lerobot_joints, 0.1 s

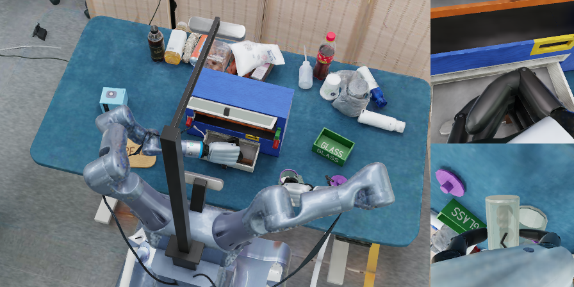R joints 31 -55 4 -87 19 -51 -225, 277 -280 79, 66 -11 -74, -35 83 -43, 41, tips -3 92 122, -15 126 147, -20 78 90, -37 80 83, -54 81 72. L joints -62 -104 4 -61 106 54 61, 390 -22 39, 66 -13 -74, -20 -98 0, 17, tips -1 97 118, 18 113 147, 19 79 82, 36 83 73, 54 83 67. Camera -562 -215 1787, 47 13 -87, 26 -96 0
{"right_j1.pos": 31.2, "right_j2.pos": -55.5, "right_j3.pos": 3.8, "right_j4.pos": -86.5, "right_j5.pos": 19.1, "right_j6.pos": -50.7, "right_j7.pos": -224.5, "right_grip.pos": 39, "right_thumb_x.pos": -3.0, "right_thumb_y.pos": 92.0, "right_thumb_z.pos": 122.4, "right_index_x.pos": -14.9, "right_index_y.pos": 125.7, "right_index_z.pos": 147.1, "right_middle_x.pos": -19.5, "right_middle_y.pos": 77.8, "right_middle_z.pos": 90.3, "right_ring_x.pos": -37.5, "right_ring_y.pos": 79.7, "right_ring_z.pos": 82.6, "right_little_x.pos": -54.4, "right_little_y.pos": 81.0, "right_little_z.pos": 71.9, "left_j1.pos": -62.4, "left_j2.pos": -103.5, "left_j3.pos": 4.0, "left_j4.pos": -60.9, "left_j5.pos": 106.0, "left_j6.pos": 54.4, "left_j7.pos": 60.9, "left_grip.pos": 17, "left_thumb_x.pos": -1.2, "left_thumb_y.pos": 96.6, "left_thumb_z.pos": 117.8, "left_index_x.pos": 18.4, "left_index_y.pos": 112.8, "left_index_z.pos": 147.2, "left_middle_x.pos": 18.8, "left_middle_y.pos": 79.2, "left_middle_z.pos": 82.3, "left_ring_x.pos": 35.8, "left_ring_y.pos": 83.2, "left_ring_z.pos": 73.2, "left_little_x.pos": 54.3, "left_little_y.pos": 83.4, "left_little_z.pos": 66.9}

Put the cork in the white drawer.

{"right_j1.pos": 31.3, "right_j2.pos": -55.6, "right_j3.pos": 3.6, "right_j4.pos": -86.3, "right_j5.pos": 19.0, "right_j6.pos": -50.8, "right_j7.pos": -224.4, "right_grip.pos": 21, "right_thumb_x.pos": -3.2, "right_thumb_y.pos": 91.5, "right_thumb_z.pos": 123.3, "right_index_x.pos": -14.9, "right_index_y.pos": 125.7, "right_index_z.pos": 147.1, "right_middle_x.pos": -19.5, "right_middle_y.pos": 77.8, "right_middle_z.pos": 90.3, "right_ring_x.pos": -37.5, "right_ring_y.pos": 79.7, "right_ring_z.pos": 82.6, "right_little_x.pos": -54.4, "right_little_y.pos": 81.0, "right_little_z.pos": 72.0, "left_j1.pos": -62.4, "left_j2.pos": -103.5, "left_j3.pos": 4.0, "left_j4.pos": -60.9, "left_j5.pos": 106.1, "left_j6.pos": 54.5, "left_j7.pos": 60.8, "left_grip.pos": 0, "left_thumb_x.pos": -1.2, "left_thumb_y.pos": 96.6, "left_thumb_z.pos": 117.8, "left_index_x.pos": 18.3, "left_index_y.pos": 112.5, "left_index_z.pos": 147.1, "left_middle_x.pos": 18.8, "left_middle_y.pos": 79.2, "left_middle_z.pos": 82.3, "left_ring_x.pos": 35.8, "left_ring_y.pos": 83.1, "left_ring_z.pos": 73.3, "left_little_x.pos": 54.4, "left_little_y.pos": 83.4, "left_little_z.pos": 67.0}
